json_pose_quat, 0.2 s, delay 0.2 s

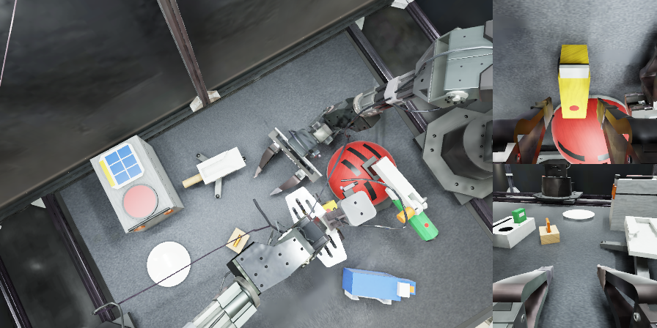R 178 -23 25, -19 97 -16, 98 19 0, 49. L 55 -89 70, -1 -44 -90, 100 -2 0, 46. Camera 131 52 753, 15 -8 -99, -51 -86 0
{"right": {"position": [0.178, -0.023, 0.025], "rotation": [0.499, -0.483, -0.589, -0.413], "gripper": 0.049}, "left": {"position": [0.055, -0.089, 0.070], "rotation": [0.157, 0.697, 0.681, -0.161], "gripper": 0.046}}

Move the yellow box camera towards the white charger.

{"right": {"position": [0.179, -0.022, 0.025], "rotation": [0.499, -0.483, -0.590, -0.413], "gripper": 0.050}, "left": {"position": [0.055, -0.089, 0.057], "rotation": [0.157, 0.698, 0.680, -0.160]}}
